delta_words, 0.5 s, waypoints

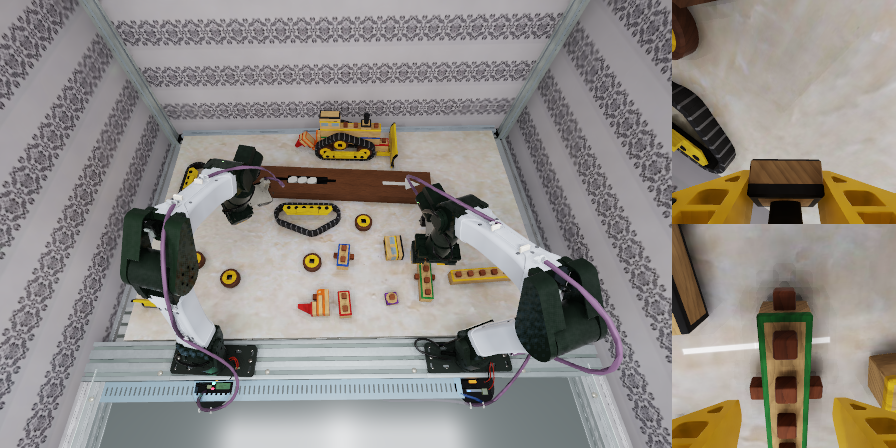R 231 776 329, 0 100 1, 100 0 -5, 46. L -296 759 473, -38 90 22, 45 39 -80, 31. Camera 848, -1 87 49, 100 1 0

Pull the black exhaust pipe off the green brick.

R right 0 tipaway 0 close 1 L left 22 down 15 near 18 tipnear 12 cw 3 tipleft 4 close 31
